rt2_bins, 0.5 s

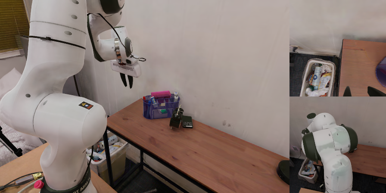R 564 296 165, 21 3 -98, 5 -100 -2, 33. Camera -136 -374 616, 69 54 -48, 62 -79 0

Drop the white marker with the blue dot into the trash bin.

0 151 75 137 128 111 125 158
